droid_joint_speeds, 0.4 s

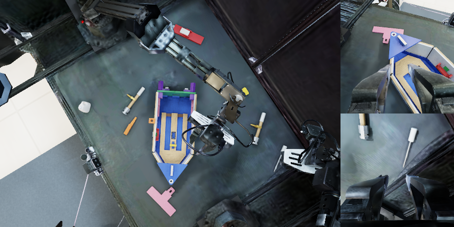R joints -68 3 22 -1 74 -22, 287 -352 117, -12 -9 -99, 70 -71 -2, 30. L joints 22 53 -50 -59 87 89, 36 -137 169, -79 -32 -52, -39 92 3, 24. Camera -4 -55 863, 5 8 -100, 85 -52 0

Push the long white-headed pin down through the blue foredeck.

[-0.03, 0.32, -0.15, -0.01, -0.14, 0.24, 0.54, 0.00, 0.00, 0.00, 0.00, 0.00, 0.00, 0.63]
